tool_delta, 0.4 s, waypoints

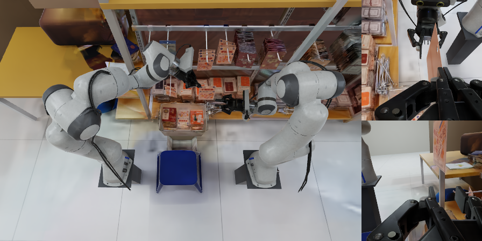R 202 1079 575, -99 1 14, 14 7 99, 34. L 79 912 593, 70 70 -16, -11 -11 -99, 3. Camera 1705, -2 92 39, 100 2 0

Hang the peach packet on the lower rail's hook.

R588497512505500502501 L449505520503502501497
